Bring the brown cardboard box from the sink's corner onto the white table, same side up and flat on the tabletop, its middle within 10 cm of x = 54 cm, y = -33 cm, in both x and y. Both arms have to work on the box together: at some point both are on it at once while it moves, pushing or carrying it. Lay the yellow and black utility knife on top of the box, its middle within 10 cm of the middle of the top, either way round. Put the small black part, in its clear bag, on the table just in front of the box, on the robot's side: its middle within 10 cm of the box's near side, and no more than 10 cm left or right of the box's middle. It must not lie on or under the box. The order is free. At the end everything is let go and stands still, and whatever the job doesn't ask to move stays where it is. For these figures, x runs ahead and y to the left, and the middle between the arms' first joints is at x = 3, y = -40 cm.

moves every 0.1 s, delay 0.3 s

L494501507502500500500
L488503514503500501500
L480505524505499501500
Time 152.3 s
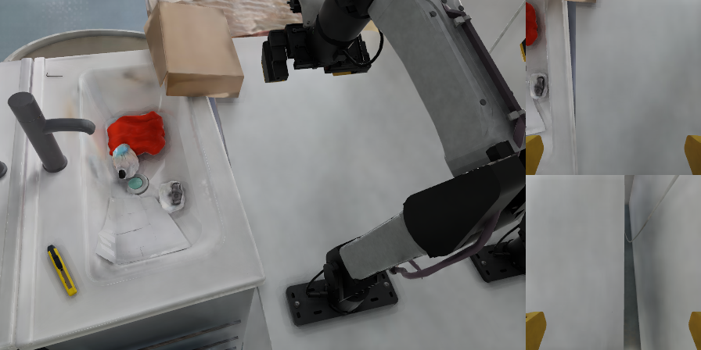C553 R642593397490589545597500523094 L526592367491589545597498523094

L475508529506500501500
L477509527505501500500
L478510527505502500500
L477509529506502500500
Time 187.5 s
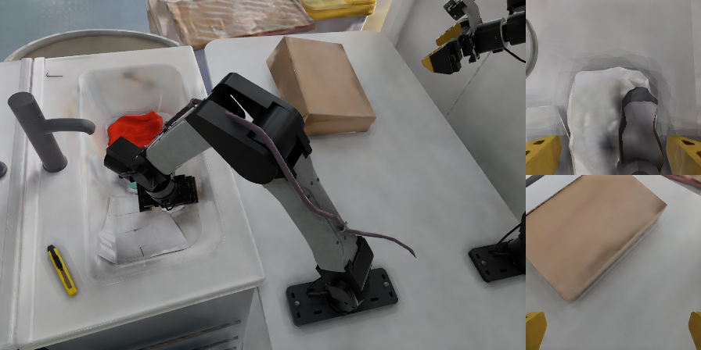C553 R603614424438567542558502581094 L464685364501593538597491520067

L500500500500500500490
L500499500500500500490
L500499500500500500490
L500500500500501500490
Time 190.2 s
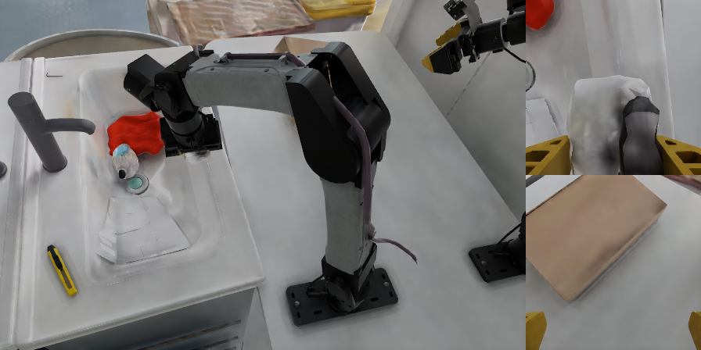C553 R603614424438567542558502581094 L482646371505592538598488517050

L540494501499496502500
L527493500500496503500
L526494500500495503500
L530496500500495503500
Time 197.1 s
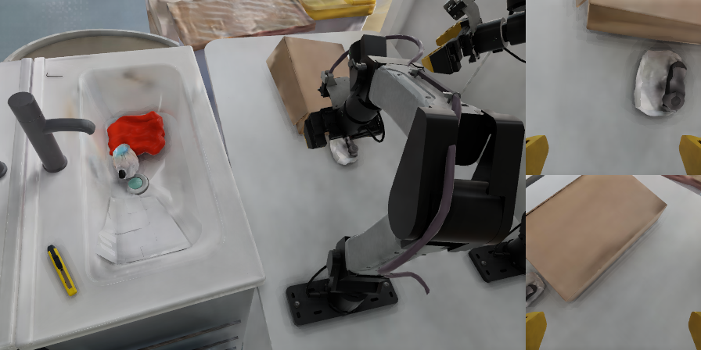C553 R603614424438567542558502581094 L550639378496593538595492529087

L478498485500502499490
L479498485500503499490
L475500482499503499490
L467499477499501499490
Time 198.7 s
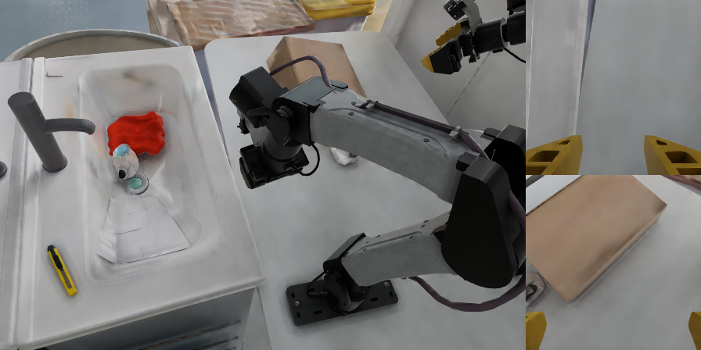C553 R603614424438567542558502581094 L514639350492595530590494543040

L471492493502503501500
L471492493502504501500
L467491489503503501500
L459491485503501501500
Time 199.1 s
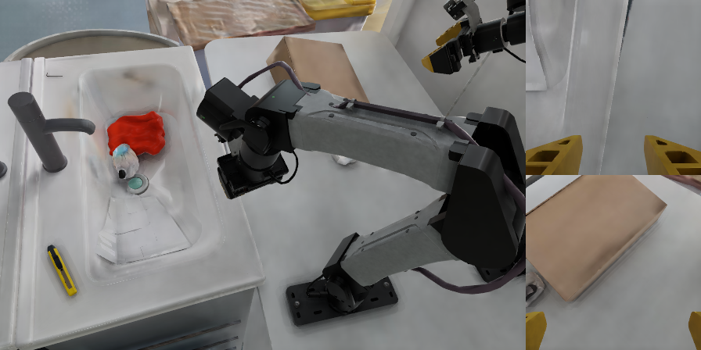C553 R603614424438567542558502581094 L504638344491596528589495546040

L470492491503503501500
L470493491503503501500
L466492488502502501500
L458492484502501501500
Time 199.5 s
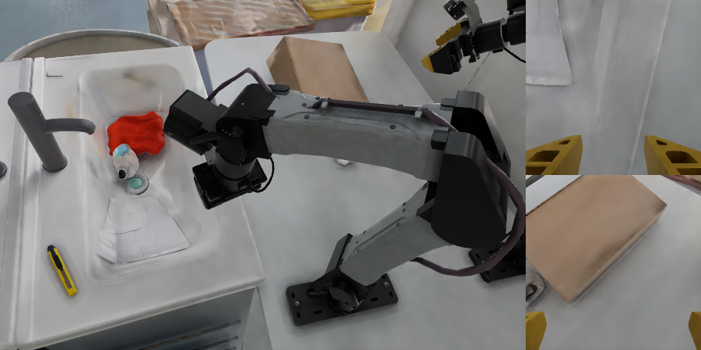C553 R603614424438567542558502581094 L495638338490596527588495548040

L468494490502502501500
L468494489503502501500
L465494487503501501500
L457494482503500502500
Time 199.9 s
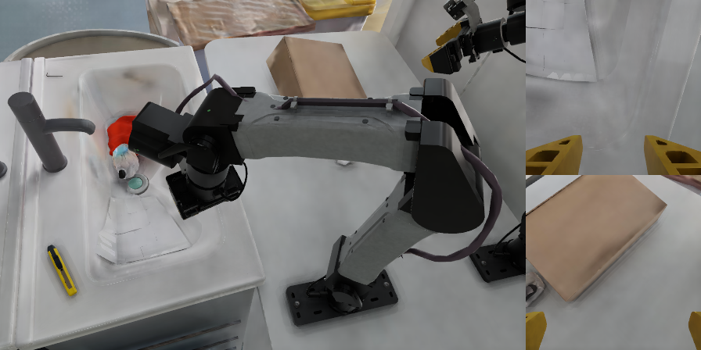C553 R603614424438567542558502581094 L486637332490596526587496550040

L468495488502501501500
L469495488502501501500
L464495485
L456495479502499502500
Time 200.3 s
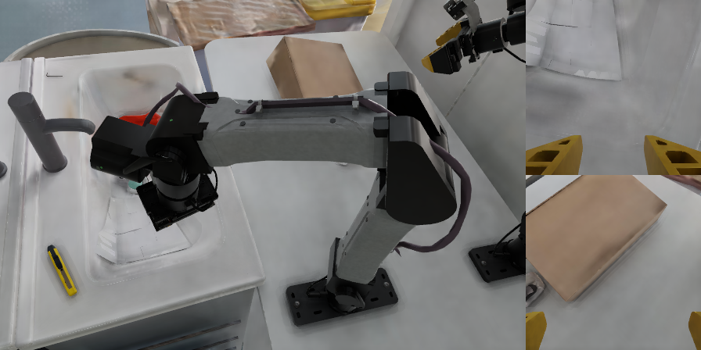C553 R603614424438567542558502581094 L476636326489596525585496552040

L467497486
L468497486502501501500
L465496484502500501500
L456497478502499502500
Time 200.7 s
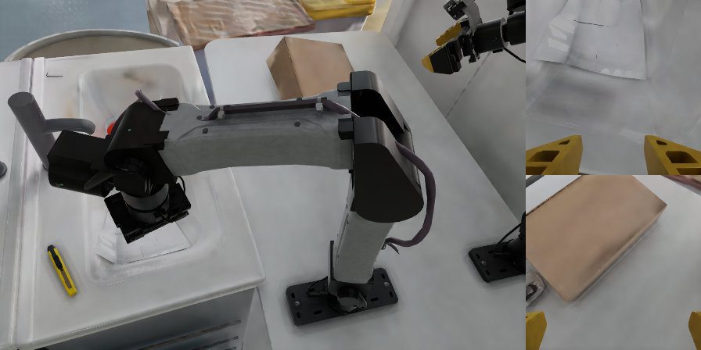C553 R603614424438567542558502581094 L467635320488596524584497555040

L468499484
L468500484502500501500
L464498482502500501500
L456499477501499502500
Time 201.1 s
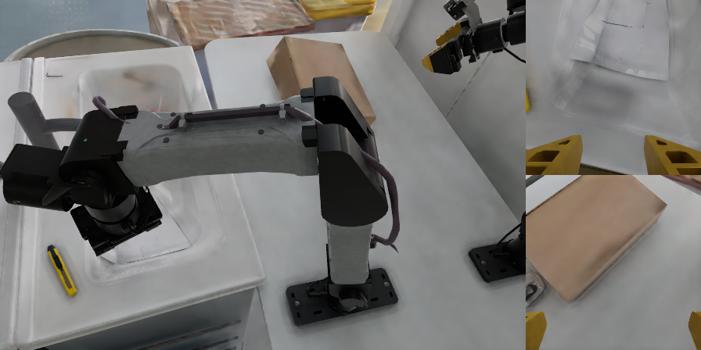C553 R603614424438567542558502581094 L457634314487597523582498557040

L467501482
L471502484501500501500
L472501484501500501500
L470502482501499502500
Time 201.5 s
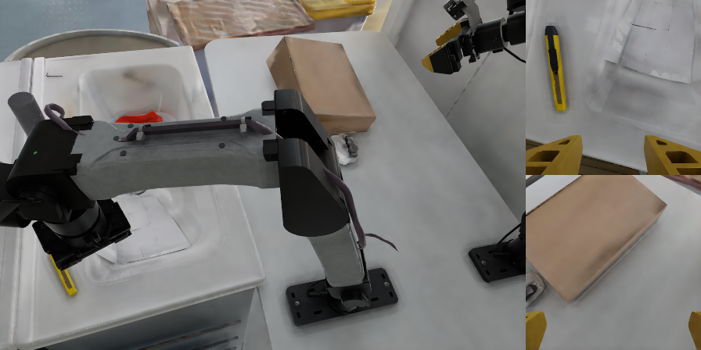C553 R603614424438567542558502581094 L448633308486597522581498559040

L474504483
L479504486
L483504489
L485504490501500501500
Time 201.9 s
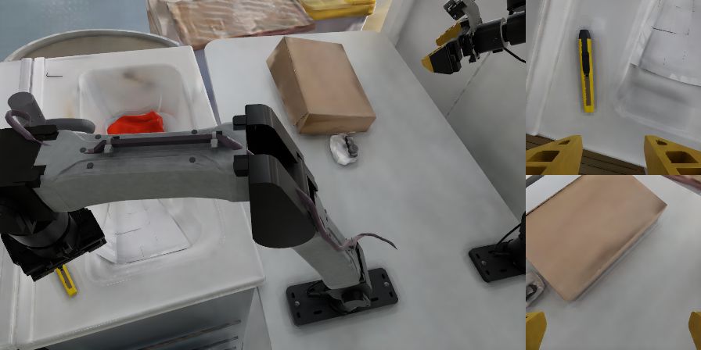C553 R603614424438567542558502581094 L440632304485597522579499561040

L486504490
L486505490
L486506490
L486506489
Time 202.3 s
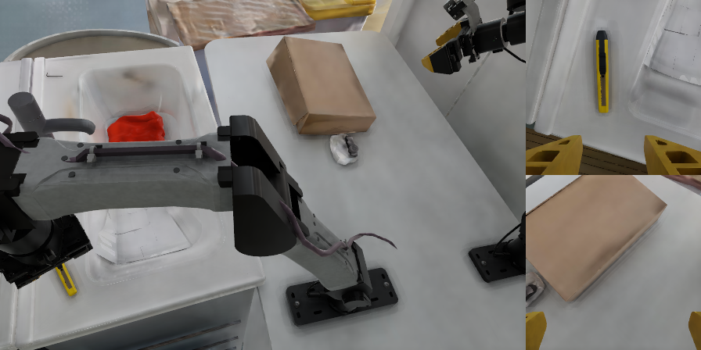C553 R603614424438567542558502581094 L437632302485597521579499561040

L487506490501500500500
L489506492
L492506493
L493506494
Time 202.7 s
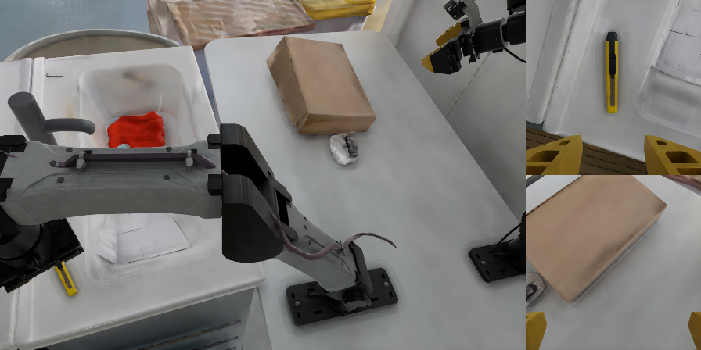C553 R603614424438567542558502581094 L434632300485597521579499562040

L494507494
L494507494
L494507494
L495506495
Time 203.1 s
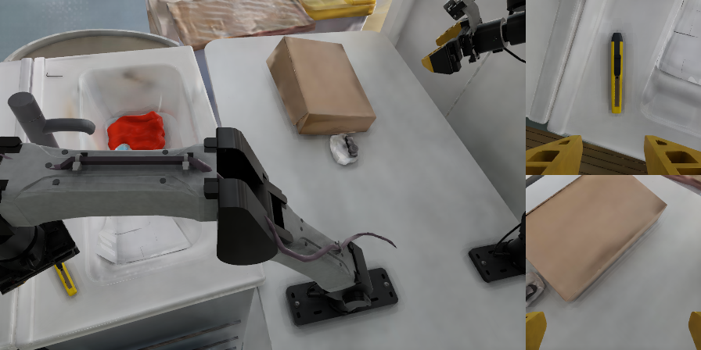C553 R603614424438567542558502581094 L433631300484597521578499562040

L497503498
hold
L499499503
L500499503
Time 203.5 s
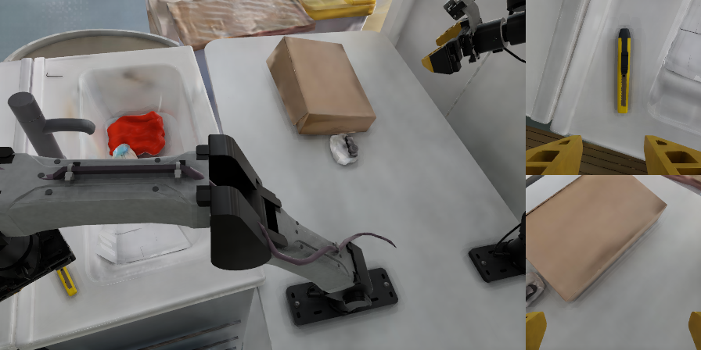C553 R603614424438567542558502581094 L432633298485597521578499562040

L500500502
hold
hold
hold
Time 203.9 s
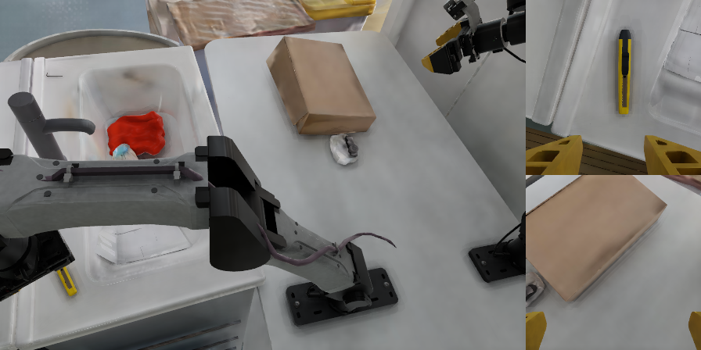C553 R603614424438567542558502581094 L432633298485596521579499562040

L500508504
L500516508
L501529513
L504532518
L505522519
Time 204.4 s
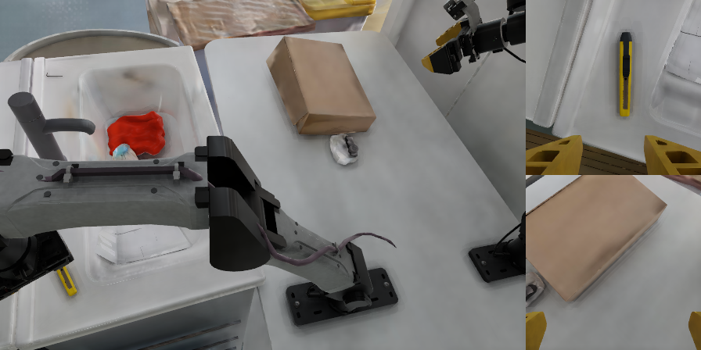C553 R603614424438567542558502581094 L431634298484596522579499562040

L504516518
L501511514
L501511511
L503504509
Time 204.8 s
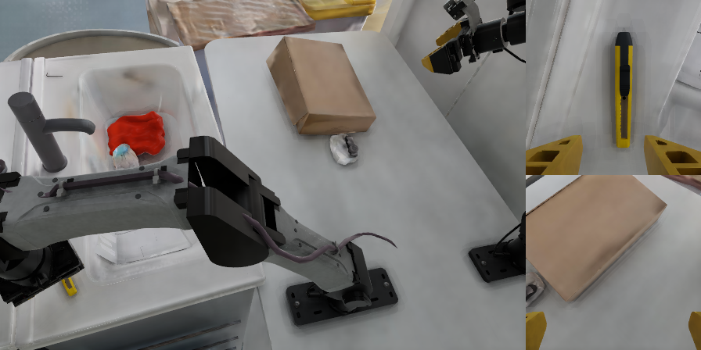C553 R603614424438567542558502581094 L431647301486596522579497561040

L503505509
L502506508
L502507509
L503507509
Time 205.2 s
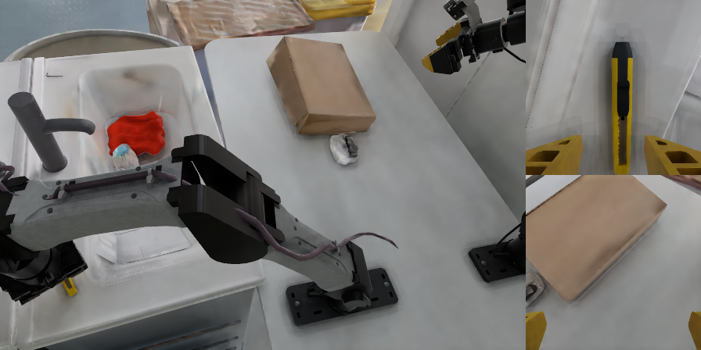C553 R603614424438567542558502581094 L430652303485596523579498561040

L504506507
L504507507
L503509507
L503511507
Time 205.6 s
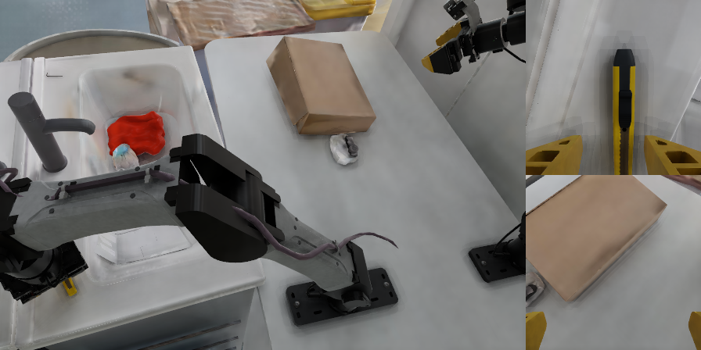C553 R603614424438567542558502581094 L429654304484596523579499561040

L504511507
L505510507
L505509506
L505509506499500498495
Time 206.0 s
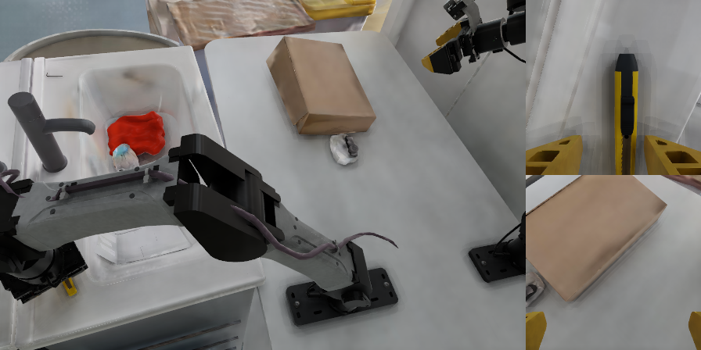C553 R603614424438567542558502581094 L428655304483596523579500561040

L506509506499500497495
L506509506499500497490
L504506505499500498490
L503505502499499498490
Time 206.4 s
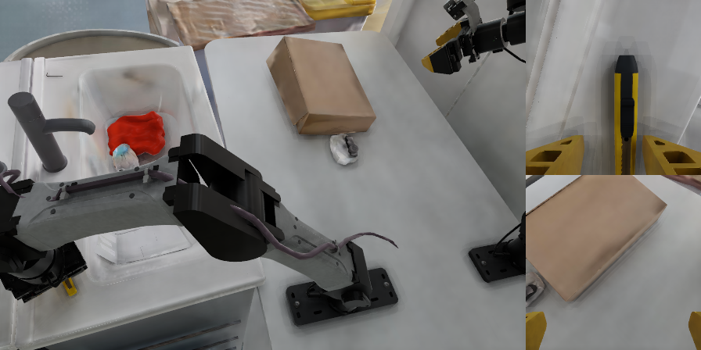C553 R603614424438567542558502581094 L428655305483596523579500561037

L501503499499499499490
L501502498499499500490
L501502499499500500490
L502502499500500499492
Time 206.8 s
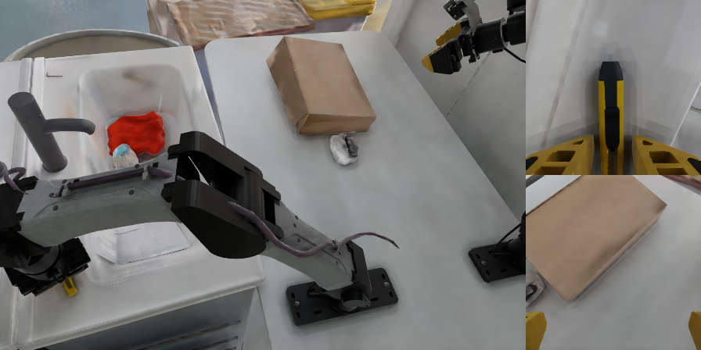C553 R603614424438567542558502581094 L429657307485596522579498561022

L502502500500500499493
L502502500500500499495
L502501500500500499495
L502501500500500499505
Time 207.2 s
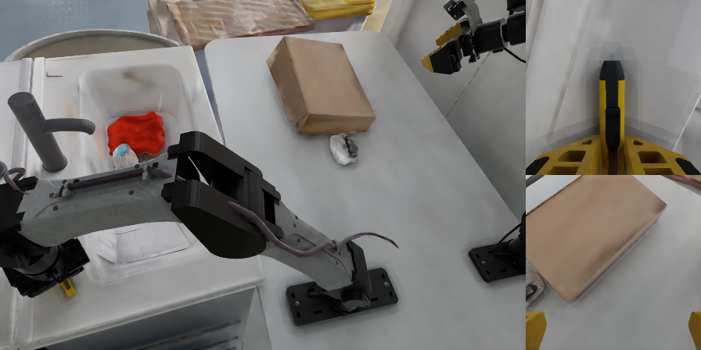C553 R603614424438567542558502581094 L429657306484596522579499562014

L502502500
L502501500
L502501500
L502501500
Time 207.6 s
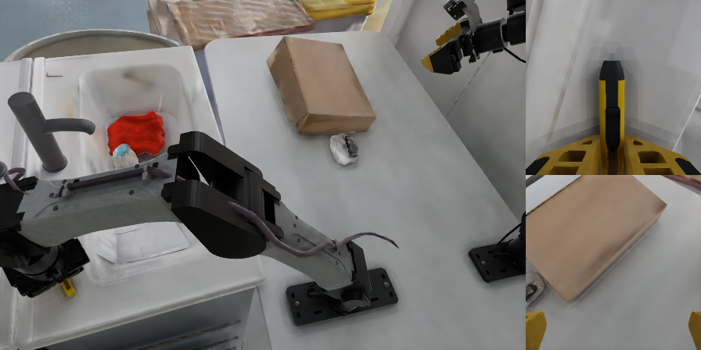C553 R603614424438567542558502581094 L429657306484596522579499562014

L502501500
L502501500
L502501500
L502501500
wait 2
L501501500
hold
L501491500
L501482500
L503462504
L501443507500501504500
L498440517500502510500
L500442525501503514500
L510445529501503514500
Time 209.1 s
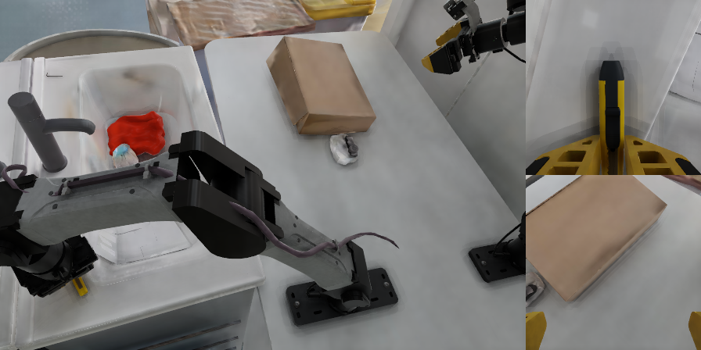C553 R603614424438567542558502581094 L435656307494597522578491562014

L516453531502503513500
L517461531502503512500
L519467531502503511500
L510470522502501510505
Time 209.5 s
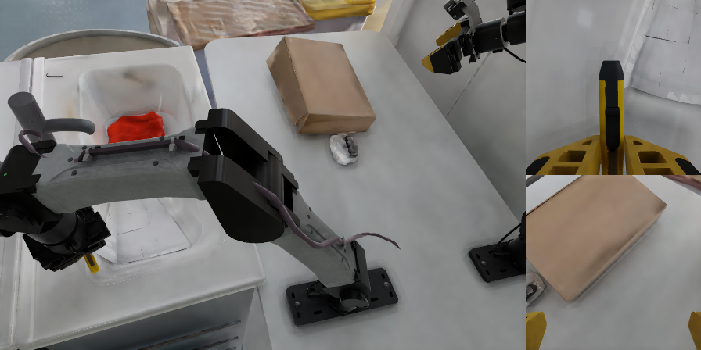C553 R603614424438567542558502581094 L441648314493597522581492558014

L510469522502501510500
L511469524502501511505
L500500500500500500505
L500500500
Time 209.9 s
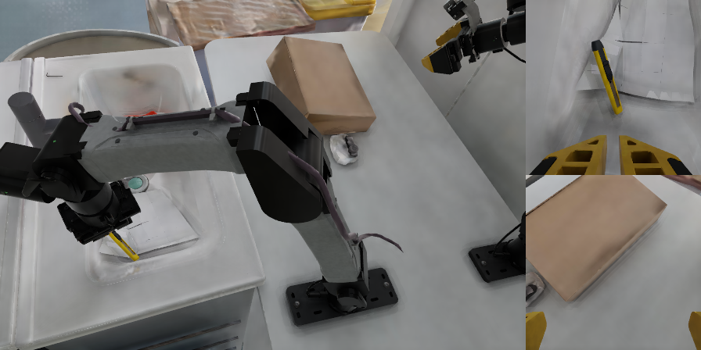C553 R603614424438567542558502581094 L449645324493597523583493555006

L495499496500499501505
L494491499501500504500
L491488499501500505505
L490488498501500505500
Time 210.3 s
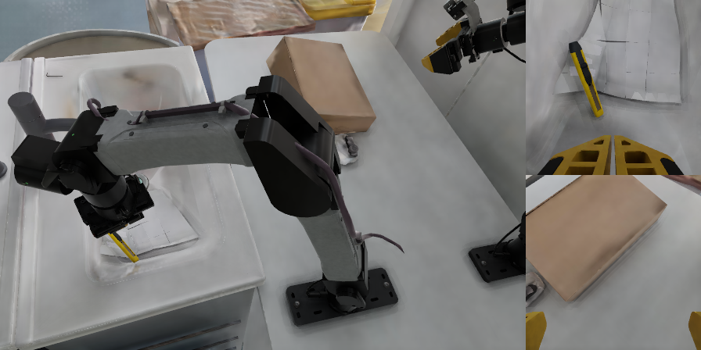C553 R603614424438567542558502581094 L454648327496597522584491554000

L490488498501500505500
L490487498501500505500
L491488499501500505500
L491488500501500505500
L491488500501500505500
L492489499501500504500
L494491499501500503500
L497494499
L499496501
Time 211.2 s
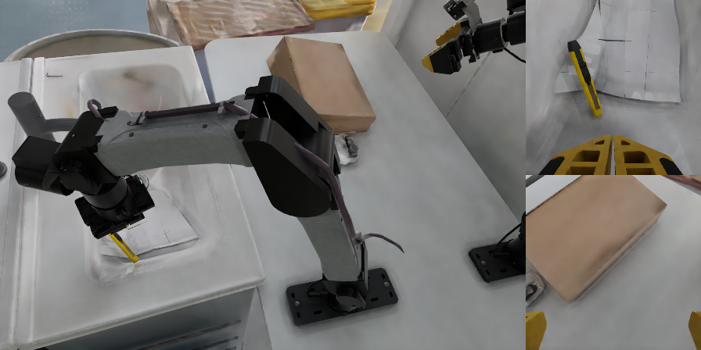C553 R603614424438567542558502581094 L454647327495597522584492554000

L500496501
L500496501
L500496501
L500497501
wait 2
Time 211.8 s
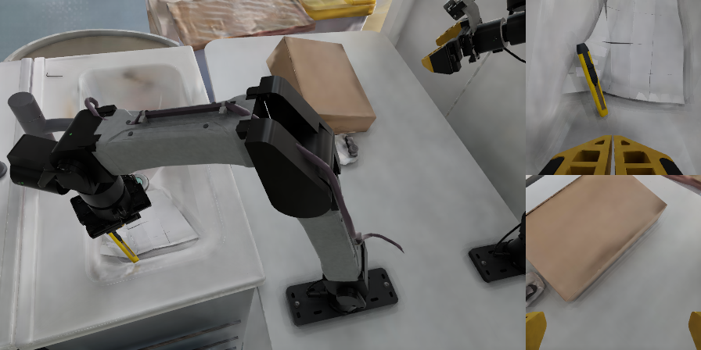C553 R603614424438567542558502581094 L452646327493597522584493554000

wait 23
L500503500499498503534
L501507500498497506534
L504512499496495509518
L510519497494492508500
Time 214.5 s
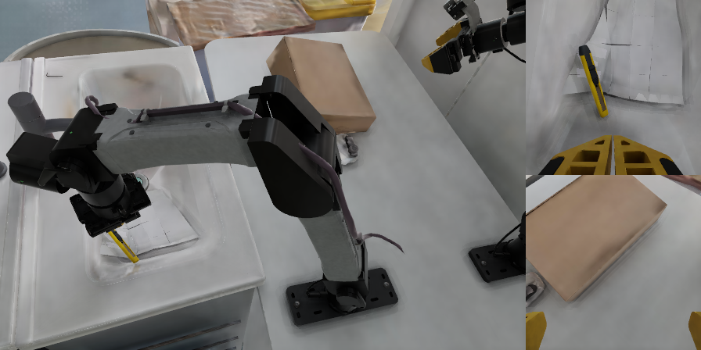C553 R603614424438567542558502581094 L452645327492597523584494554008

L512523498492491508500
L514525499492490507500
L513525497492490508500
L513524496492489508500
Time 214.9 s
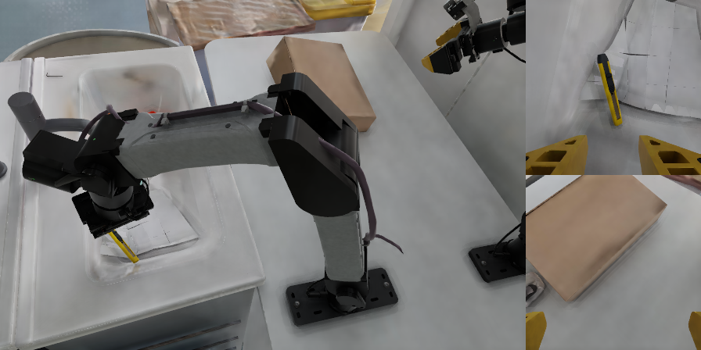C553 R603614424438567542558502581094 L450646327477595521582507557033

L513524495492489508500
L512524495492489509500
L512524494492488509500
L513524494492489508500
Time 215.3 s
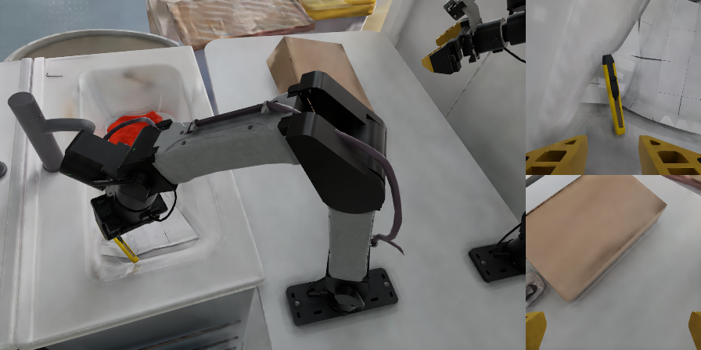C553 R603614424438567542558502581094 L451651327463592515576520562033

L512519493493490505500
L511517492493491504500
L509515493494492505500
L510516494494492506500
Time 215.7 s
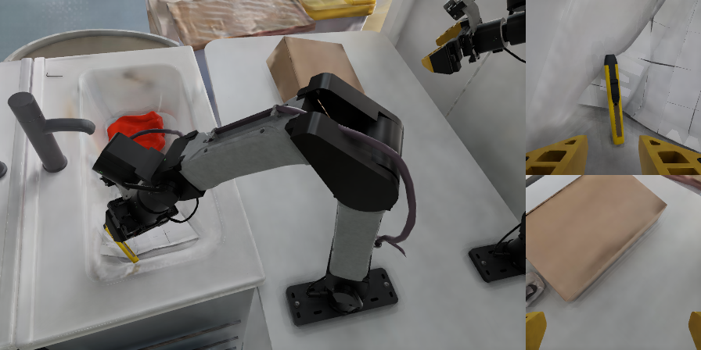C553 R603614424438567542558502581094 L453656328452587508568532566033

L511516494495493504500
L511515494495493504500
L510515494495493505500
L510514495495494503500
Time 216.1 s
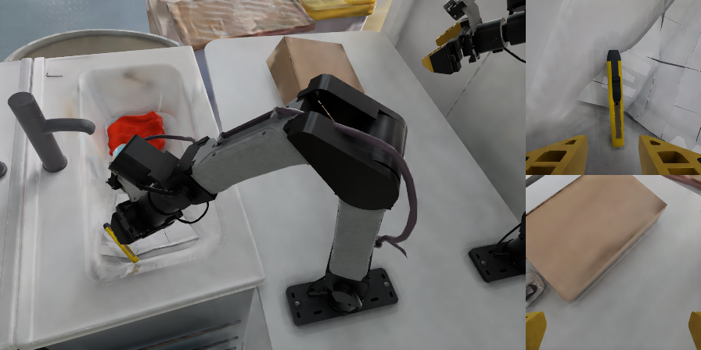C553 R603614424438567542558502581094 L453659328445584502562539569033

L510513494495495501500
L509511494496496500500
L509511494497496499500
L510511495497497498500
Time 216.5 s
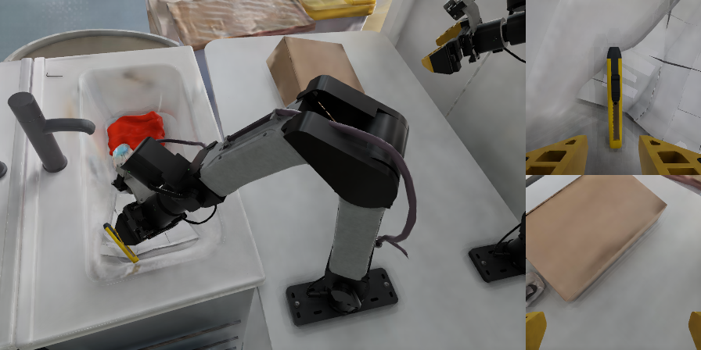C553 R603614424438567542558502581094 L454660328440580498557544570033

L509511496498497498500
L507509497498498499500
L504506497
L503505498
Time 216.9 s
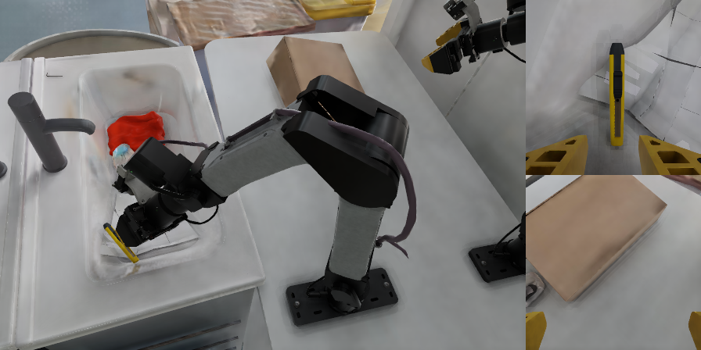C553 R603614424438567542558502581094 L454661327440580496555545570033

L501503499
L500502500
L500502501
L500502501
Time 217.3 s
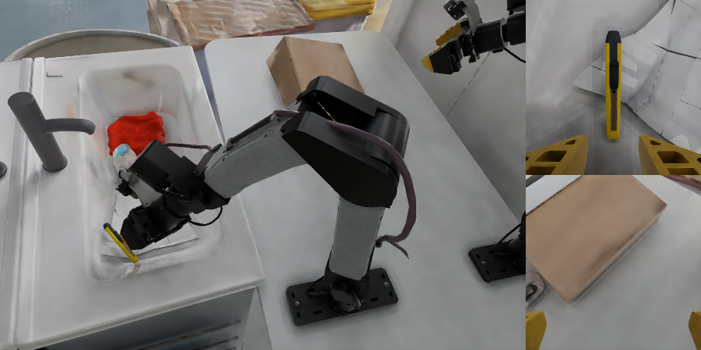C553 R603614424438567542558502581094 L456662326440580494554546570033

L500502501
L500502500
L500502500
L501502500
L501502500
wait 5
L496506500
L492511500
L488516499
L484516498
L485507499
L482503499
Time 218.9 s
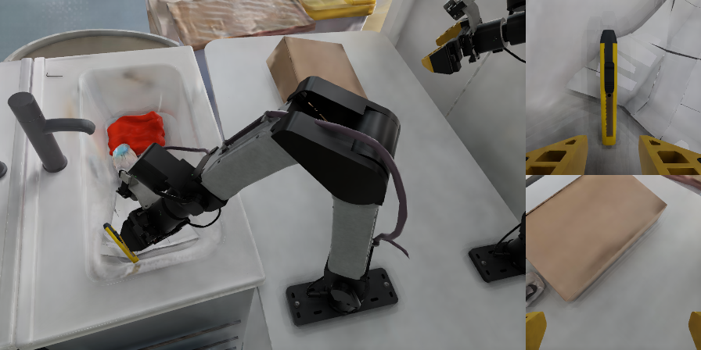C553 R603614424438567542558502581094 L455666327441580494554546570033

L478499499501500503500
L477500499501500503500
L480500499
L481498499501500503500
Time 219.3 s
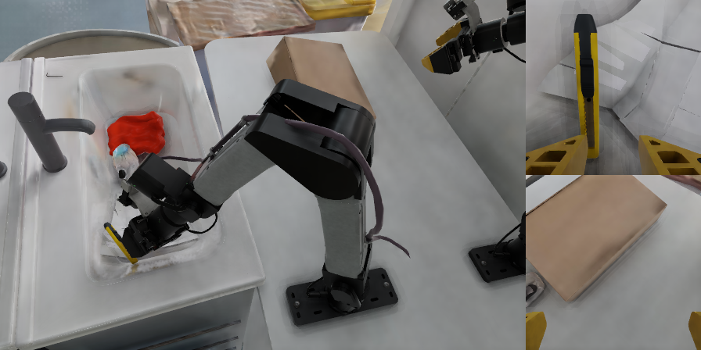C553 R603614424438567542558502581094 L454672327443582493556545570033

L482497499501500503500
L482497498501500503500
L482498497
L483498497
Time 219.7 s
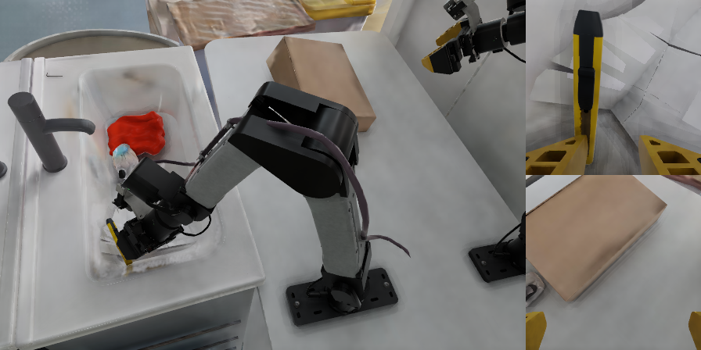C553 R603614424438567542558502581094 L451675327443581492555546570033

L485496498
L486495497
L487495497501500502492
L487495497501500502492
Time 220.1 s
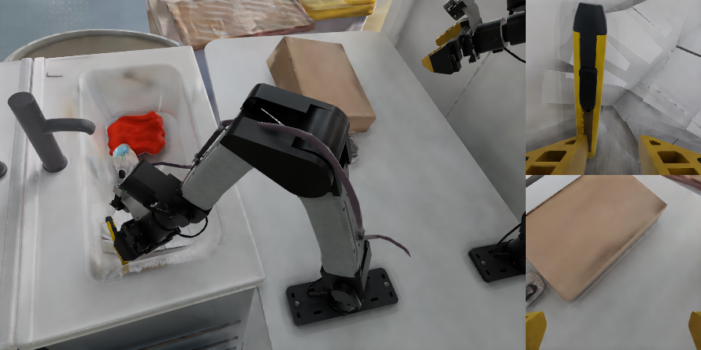C553 R603614424438567542558502581094 L450676327442581493555546570033

L487495497501500502484
L487494498501500502484
L490494499501500502486
L496497499500500501489
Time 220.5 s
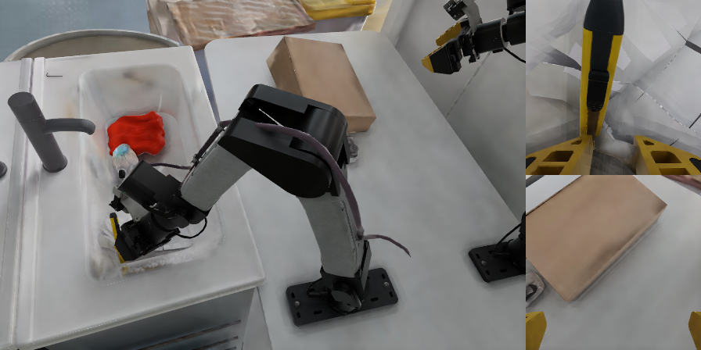C553 R603614424438567542558502581094 L449676327442581493555546570024

L498498499500500500490
L498498500500500500494
L498499500500500500494
L500500500500500500494
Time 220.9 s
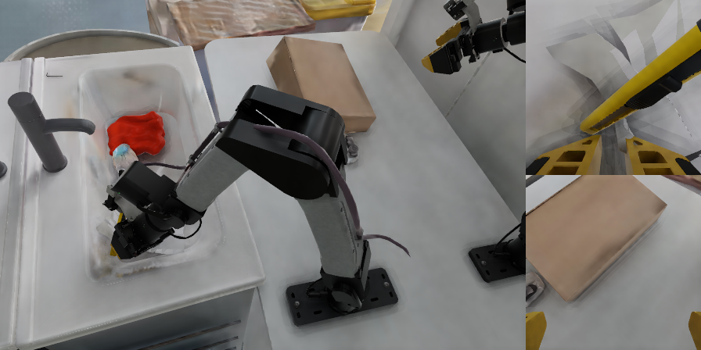C553 R603614424438567542558502581094 L447675326441580494555546570014

hold
hold
hold
hold
